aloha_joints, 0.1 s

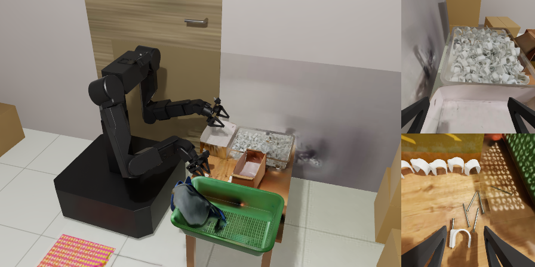R joints -27 19 66 -95 -31 -72 46, 449 -115 29, 70 -12 -70, -16 -99 1, 49. L joints -3 -5 2 112 6 1 -43, 439 233 132, 92 1 -39, 2 -100 2, 99. Camera 911 -1466 1249, -28 78 -56, 94 34 0
[-0.047, -0.081, 0.042, 1.956, 0.105, 0.020, -0.742, 0.99, -0.472, 0.326, 1.155, -1.659, -0.534, -1.259, 0.801, 0.49]

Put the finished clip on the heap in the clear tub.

[-0.047, -0.081, 0.042, 1.956, 0.105, 0.020, -0.742, 0.99, -0.427, 0.295, 1.105, -1.637, -0.501, -1.223, 0.810, 0.49]
